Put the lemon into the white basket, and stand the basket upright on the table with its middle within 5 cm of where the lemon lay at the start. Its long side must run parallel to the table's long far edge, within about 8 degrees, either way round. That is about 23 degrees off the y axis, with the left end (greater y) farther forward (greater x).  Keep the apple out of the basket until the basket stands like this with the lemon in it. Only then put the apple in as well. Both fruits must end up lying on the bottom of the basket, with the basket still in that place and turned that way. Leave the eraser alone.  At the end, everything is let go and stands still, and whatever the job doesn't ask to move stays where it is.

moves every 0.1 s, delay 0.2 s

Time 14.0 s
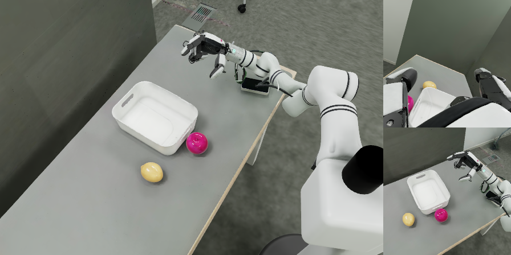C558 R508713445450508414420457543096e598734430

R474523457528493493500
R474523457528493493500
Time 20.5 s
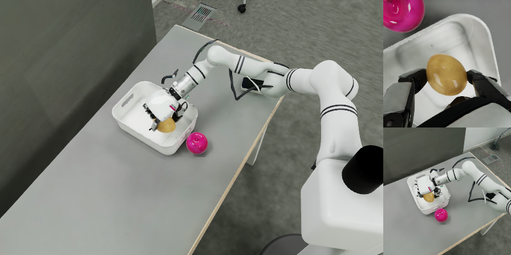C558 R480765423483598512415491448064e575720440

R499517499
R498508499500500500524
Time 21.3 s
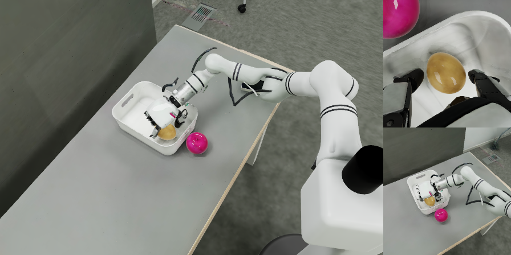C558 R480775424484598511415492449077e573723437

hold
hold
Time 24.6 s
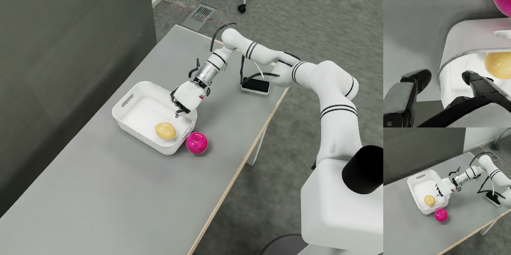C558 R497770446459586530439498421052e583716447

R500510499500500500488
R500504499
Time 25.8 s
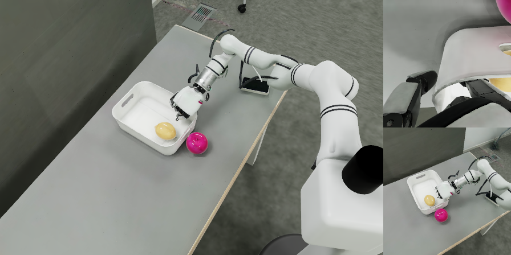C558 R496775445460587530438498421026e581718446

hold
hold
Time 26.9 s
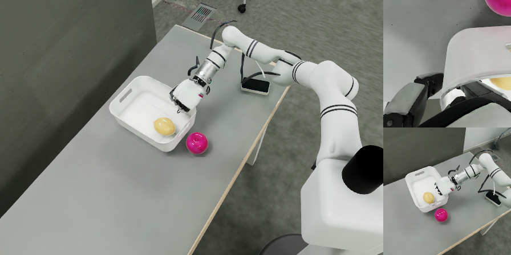C558 R497765445460587530438499421003e583715448

R499496502
R498496502
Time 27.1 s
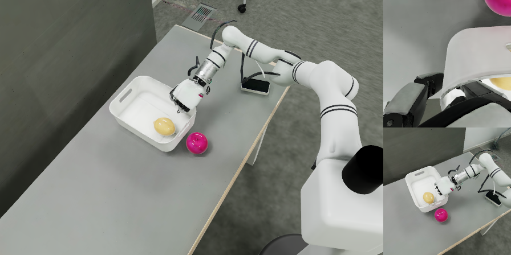C558 R497765445460587530438499421003e583715448

R498497501
R499498500
hold
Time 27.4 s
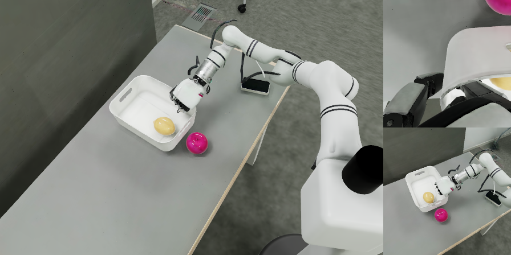C558 R497765445460587530438499421003e583715448

hold
hold
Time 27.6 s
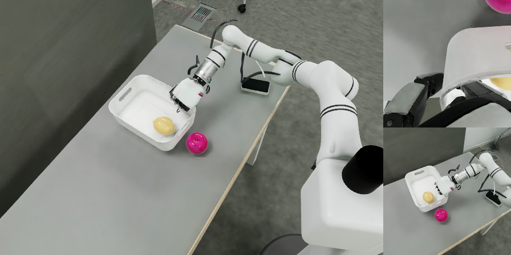C558 R496764445460587530438498421003e583715448

hold
R499490499
R499480497500502500500
R494476488501506501500
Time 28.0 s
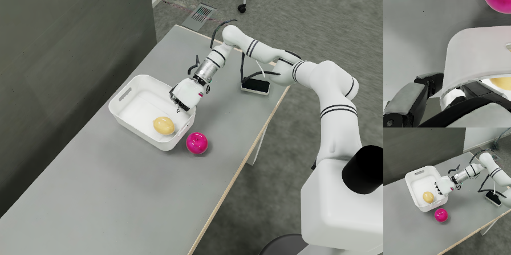C558 R497764445460587530438498422003e584715448

R491479479501509501500
R488488471501512501500
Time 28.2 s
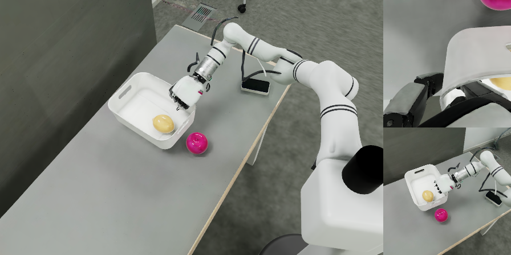C558 R496760444462587530435498424003e585715449

R486494468502514502500
R486498467502513502500
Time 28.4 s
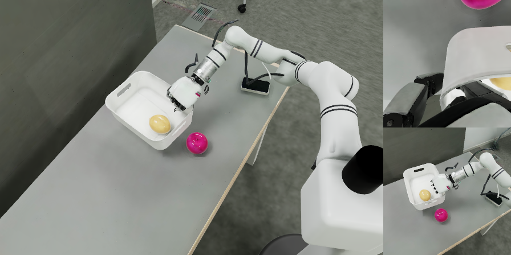C558 R495756439466588533429499430003e588716449

R488498467502512502500
R488497472502511503500
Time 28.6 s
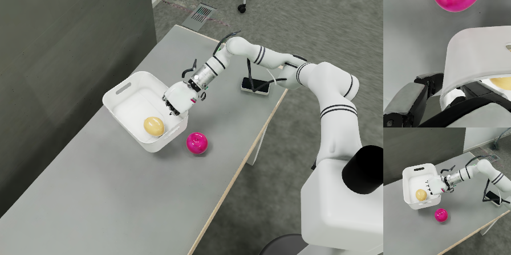C558 R492756433470588537421499438003e589719447

R489497472502510503500
R489498473501510502500
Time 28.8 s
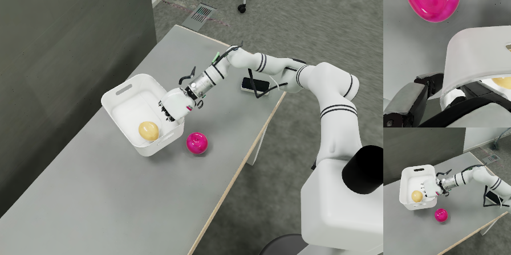C558 R490756428474588540416500446003e589721445

R489497474501509502500
R489496474501509501500
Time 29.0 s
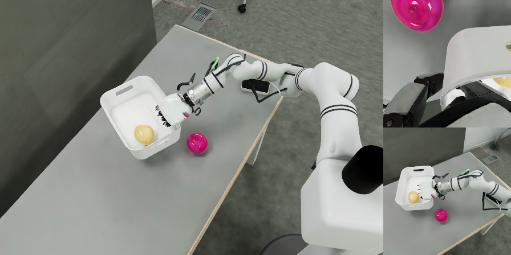C558 R489756423477588543411499454003e587724442

R490497475502510501500
R490498473502511501500
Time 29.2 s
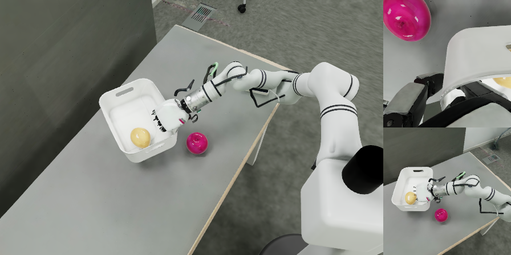C558 R487756417480588544408499461003e584727437

R489498472501512501500
R489503471501512501500
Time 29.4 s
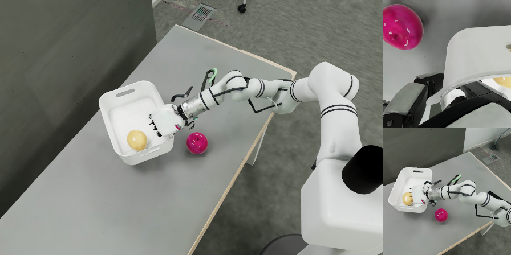C558 R485756413484587546405499468003e580731429

R489508472501512501500
R494527479501508500500
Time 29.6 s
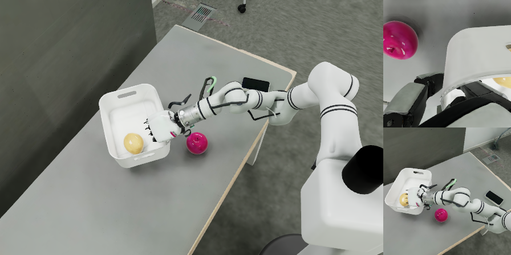C558 R483756407487587547403498477003e576734420

R497542486501505499500
R500540494501503499500
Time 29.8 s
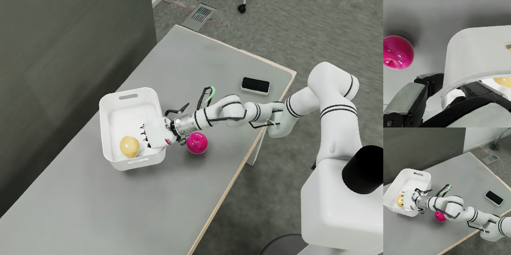C558 R481758402490587548401497485003e575736411

R499529496
R497517499
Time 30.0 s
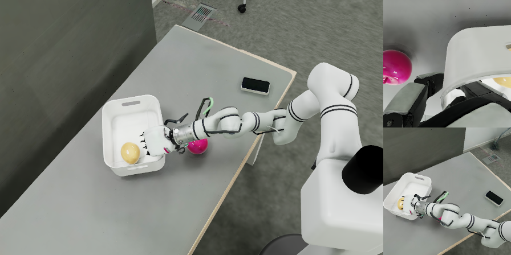C558 R481768400494587549401499489003e577738407

R498514499
R500508499
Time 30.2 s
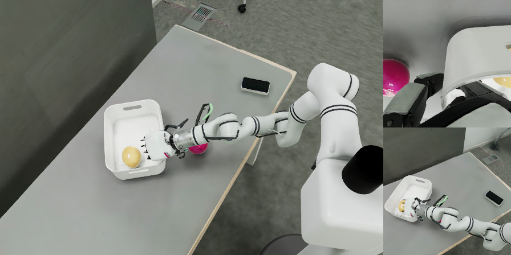C558 R480772400493587549401499489003e580739405

R501504499
hold
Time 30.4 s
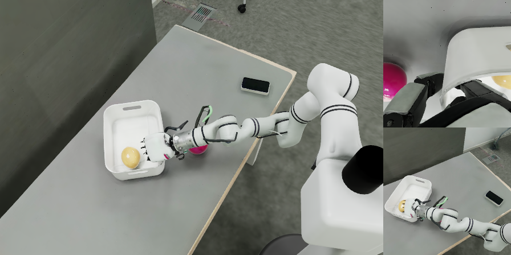C558 R480774400492587549401498489003e580739405

hold
R501501500500500500540
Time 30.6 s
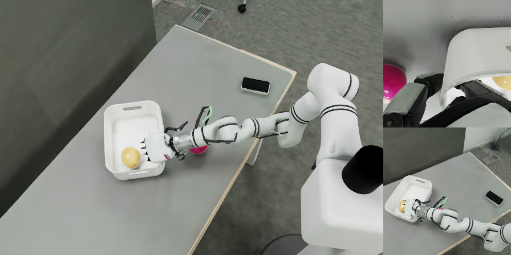C558 R480775400492587549401498489003e581739405

R501501500500500500540
R501501500500500499540
R500501500501500499530
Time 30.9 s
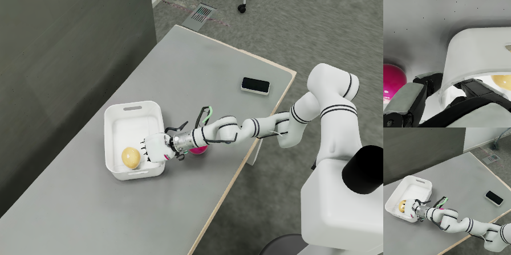C558 R480775399492587549401498489014e581739405

R500500500501500500521
R500500499500500500514
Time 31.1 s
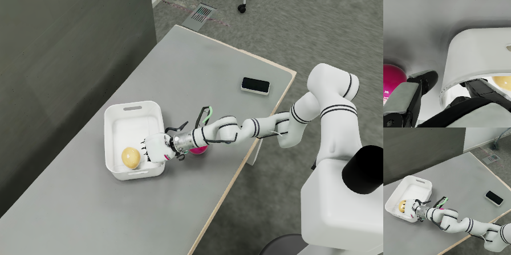C558 R480775400493587549401498489033e581739405

R500500499500500500509
R500500499500500500506
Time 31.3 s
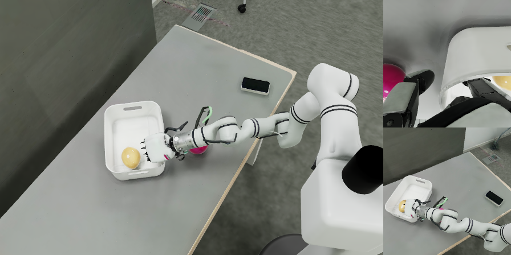C558 R480775400493586550401498489042e580739405

R500500499500500500505
hold
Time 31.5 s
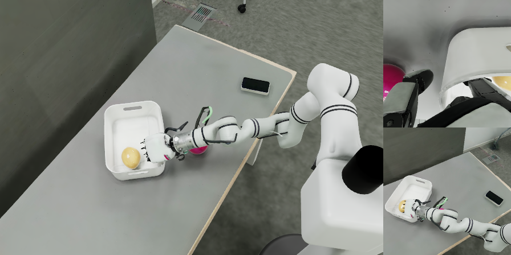C558 R480775400493587550401498489045e581739405

hold
R502489501
R503478501
R502457501
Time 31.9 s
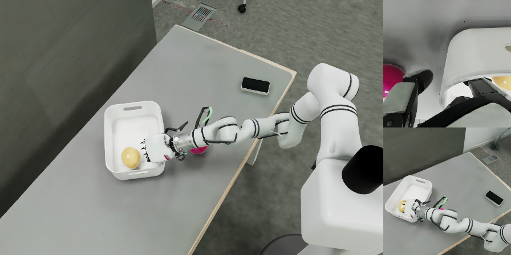C558 R480775399493587549401499489046e580739405

R504445503
R501451506495498502500
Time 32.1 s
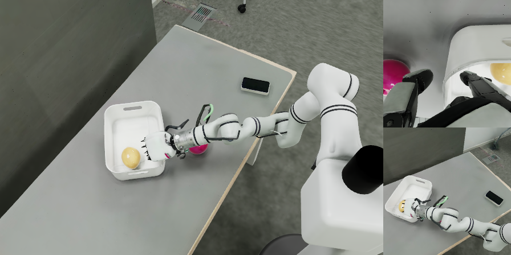C558 R481769399494587549401499489046e579739405

R499465510490497502500
R499483520488497501500
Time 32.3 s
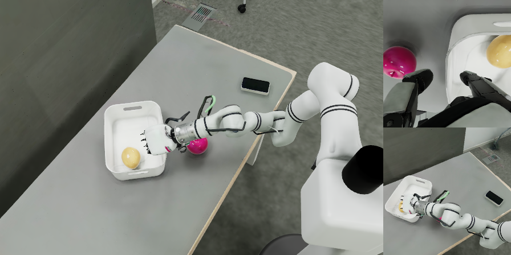C558 R482759399492587548401498488046e575737406

R497491521485496502500
R498497522484496502500
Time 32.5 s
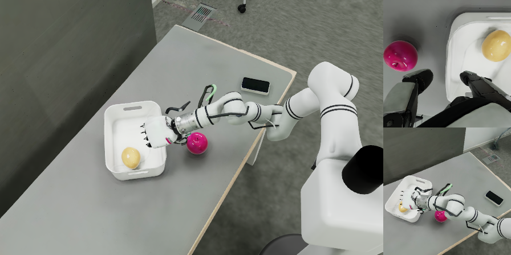C558 R482754401491591541401497485046e573735411

R497498521485496502500
R498500520485496502500
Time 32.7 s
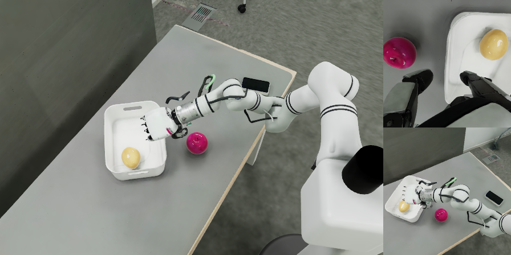C558 R482752404488595530402494481046e575734418

R498500520485497502500
R498501519486498501500
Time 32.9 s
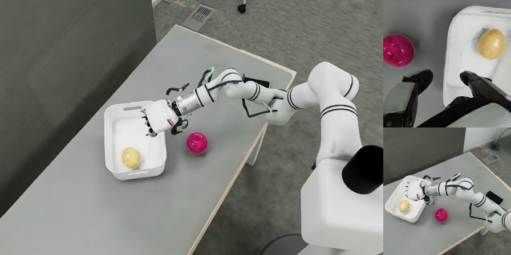C558 R481752407486597519403490478046e577733424

R498501518487497501500
R499500513490498501500
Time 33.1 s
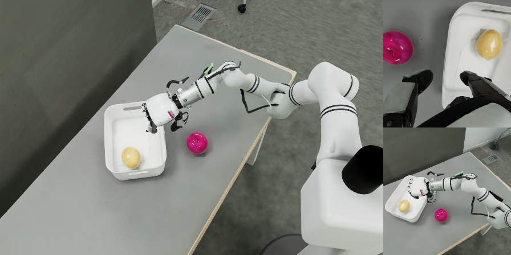C558 R481752411484598509404487476046e579731429

R498499511493500500500
R498499505
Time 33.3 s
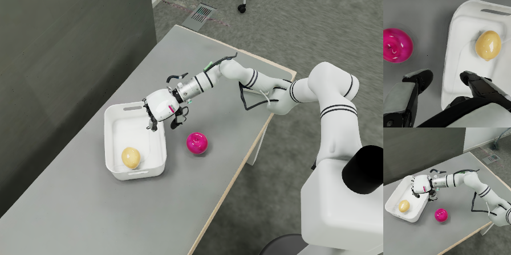C558 R481753413484599500405484474046e580730431

R499499504
R500498502
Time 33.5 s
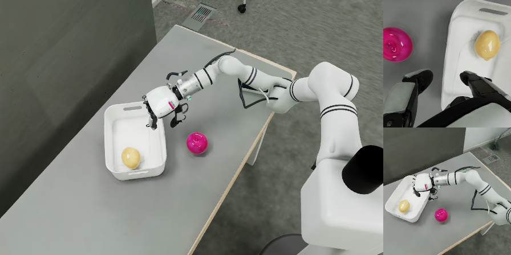C558 R480753414484599496405483475046e580730432

R500498502
R500498502
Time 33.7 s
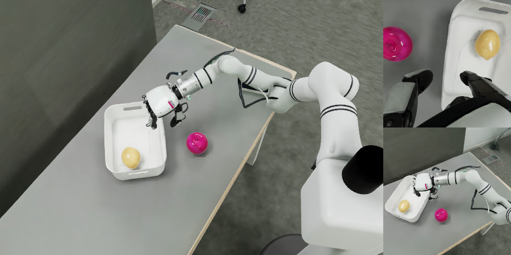C558 R480753415484599496405483475046e580729432

hold
hold
hold
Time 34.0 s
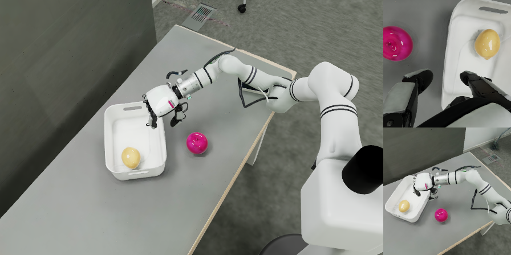C558 R480752415484599496405483475046e580729432

hold
R498510500
R497520499
R496535497
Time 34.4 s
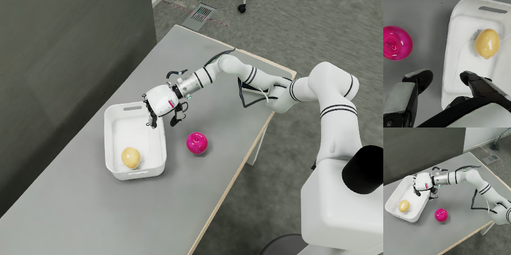C558 R480753415483598496405483475046e580730432

R495543496
R497538497498502498495
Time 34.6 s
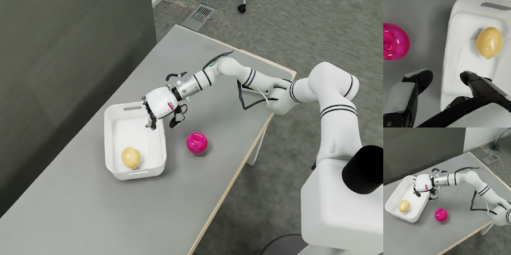C558 R479757415482598497405482474046e580731430

R498528497498502499495
R497517499499501500483
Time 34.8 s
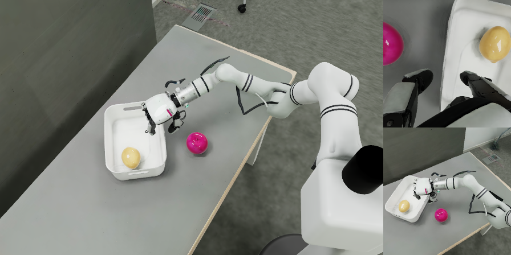C558 R478765415483598497405483474046e580732428

R499515498499501499485
R499508499499500499490
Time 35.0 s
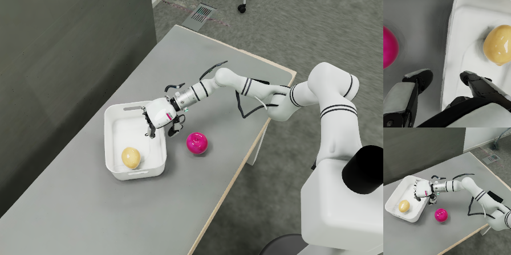C558 R478770415483598497405482475044e580733426

R499502498
hold
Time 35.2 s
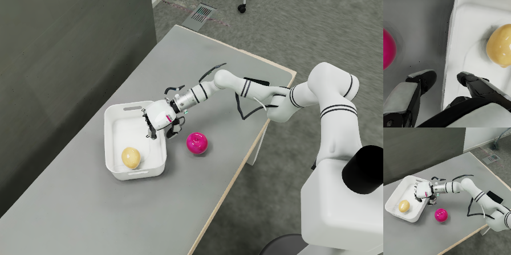C558 R477772415483599497405483475033e580733425

hold
hold
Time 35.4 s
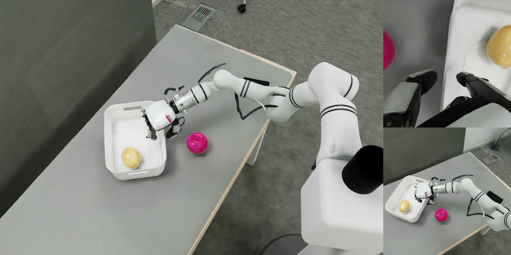C558 R477772414484599496405483475032e580733425

hold
R500501499500500500469
R500501499500500500469
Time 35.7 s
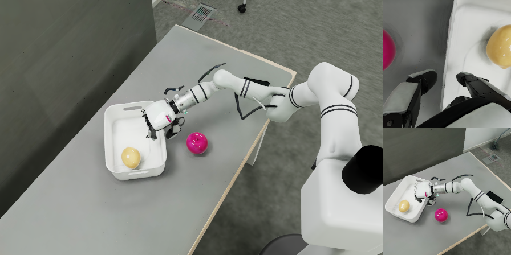C558 R477772414484599496405483475032e580733425

R500500499500500500481
hold
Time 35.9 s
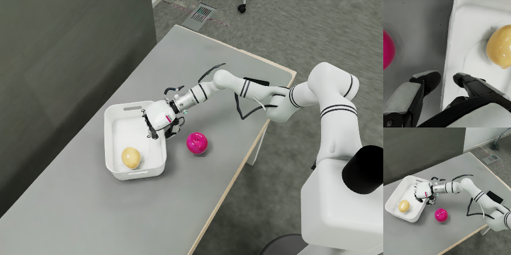C558 R477772414484599496405483475011e580733425

hold
hold
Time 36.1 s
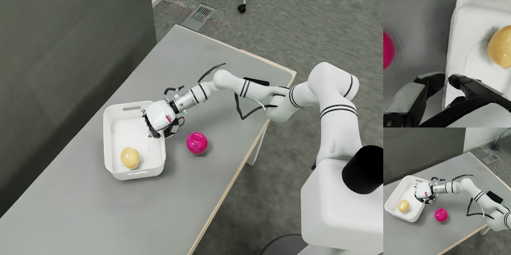C558 R477772414484599496405483475003e580733425

hold
R500489500
R500478500
R499470502
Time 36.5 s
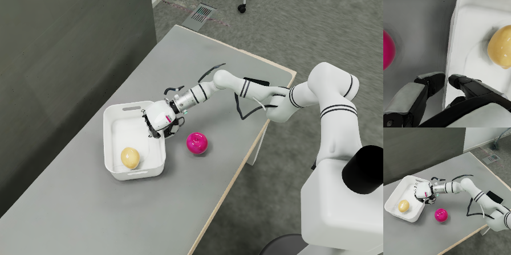C558 R477772414484599496404484476003e580733425

R497468502
R497479502
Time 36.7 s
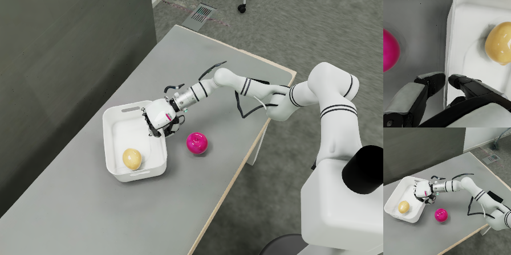C558 R478768414485599495404484476003e580732427

R498491501
R500498501
